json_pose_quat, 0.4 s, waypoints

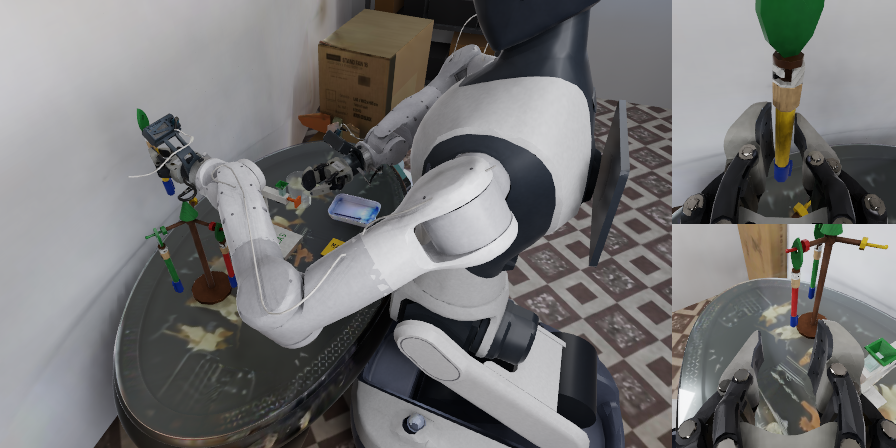R 394 4 300, 47 87 -14, 88 -47 0, 39. L 676 184 418, 99 -11 -5, -11 -99 9, 15. Camera -47 700 958, 34 -64 -69, -89 -47 0
{"right": {"position": [0.394, 0.004, 0.300], "rotation": [0.335, -0.648, -0.389, -0.562], "gripper": 0.039}, "left": {"position": [0.676, 0.184, 0.418], "rotation": [0.069, 0.725, -0.007, 0.685], "gripper": 0.015}}

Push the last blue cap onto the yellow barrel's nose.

{"right": {"position": [0.402, 0.020, 0.302], "rotation": [0.349, -0.633, -0.378, -0.579], "gripper": 0.040}, "left": {"position": [0.663, 0.166, 0.378], "rotation": [0.066, 0.729, -0.010, 0.682], "gripper": 0.000}}
